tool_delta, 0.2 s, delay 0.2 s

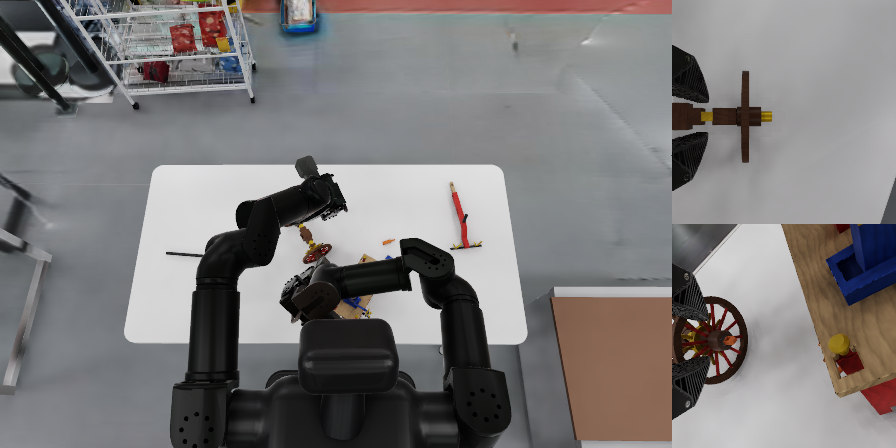R -69 1254 378, 12 76 64, -75 50 -44, 32. L -110 1252 516, -34 94 9, 84 26 48, 27. Camera 1346, -1 93 37, 100 1 0

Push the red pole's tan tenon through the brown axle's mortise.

R500500500500500500501 L501500493500500500501
